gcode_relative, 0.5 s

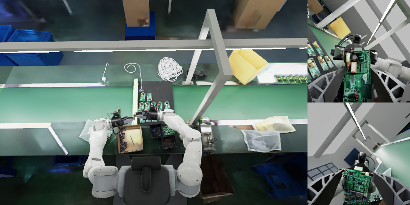R 445 95 212, -3 97 22, 66 19 -73, 55. L 421 118 198, 19 -98 5, -56 -7 82, 45. Camera -9 -37 1336, 45 0 -89, -1 -100 -1

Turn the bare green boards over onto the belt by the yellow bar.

T1 G91 G1 X-9.5 Y-52.9 Z-8.9 A0.0 B0.0 C0.0 S60.4
T2 G91 G1 X29.4 Y12.9 Z-22.8 A9.0 B1.5 C4.8 S33.4
